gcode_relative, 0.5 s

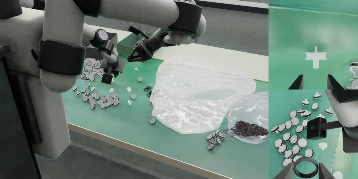R 429 -98 207, -19 76 -62, 97 24 0, 24. L 530 46 38, 36 22 -91, -21 97 16, 22. Camera -441 -506 692, 76 34 -55, 41 -91 0

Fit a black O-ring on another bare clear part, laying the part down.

T1 G91 G1 X0.0 Y0.0 Z0.0 A0.0 B0.0 C0.0 S14.0
T2 G91 G1 X5.8 Y5.6 Z-13.0 A-0.1 B0.5 C0.0 S23.4
